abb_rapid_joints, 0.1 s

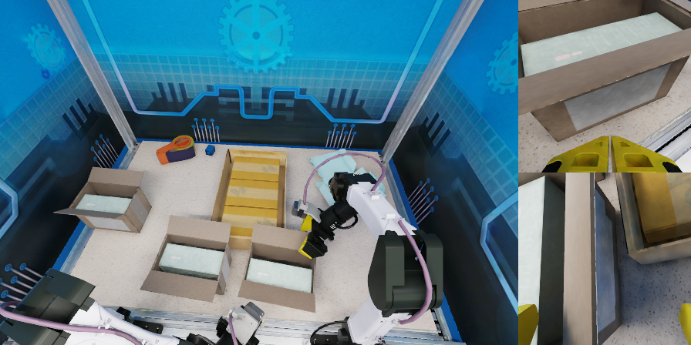R joints 3 97 75 -80 -39 -73, 250 -180 135, -23 61 -76, 91 -14 -38, 93. L joints -102 92 49 -16 -60 -55, 50 -51 116, 76 -48 -44, -53 -85 0, 1. Camera -83 -67 818, 65 4 -76, 6 -100 0
T_ROB_R: MoveAbsJ [3.2,97.2,75.0,-79.9,-38.7,-73.3], vmax, fine, tool0;
T_ROB_R: g_MoveTo 93.0;
T_ROB_L: MoveAbsJ [-101.6,92.3,48.9,-15.5,-59.7,-55.3], vmax, fine, tool0;
T_ROB_L: g_MoveTo 1.1;

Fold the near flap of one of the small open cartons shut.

T_ROB_R: MoveAbsJ [3.5,97.9,74.4,-84.6,-40.1,-74.3], vmax, fine, tool0;
T_ROB_L: MoveAbsJ [-101.3,92.6,49.0,-15.2,-60.3,-54.4], vmax, fine, tool0;
T_ROB_L: g_MoveTo 0.9;
